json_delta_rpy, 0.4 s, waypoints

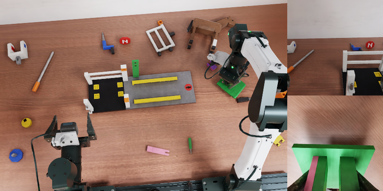R 393 -319 51, -12 -13 -98, 70 -71 1, 42. L 243 260 187, 99 3 -10, 3 -100 -4, 96. Camera 49 61 910, 33 -4 -94, -8 -100 1

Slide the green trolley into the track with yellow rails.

{"right": {"position": {"x": -2.7, "y": 31.8, "z": 38.1}, "rotation": {"roll": 3.5, "pitch": -4.4, "yaw": -21.9}, "grip": 0.30}, "left": {"position": {"x": 0.0, "y": 0.0, "z": 0.3}}}
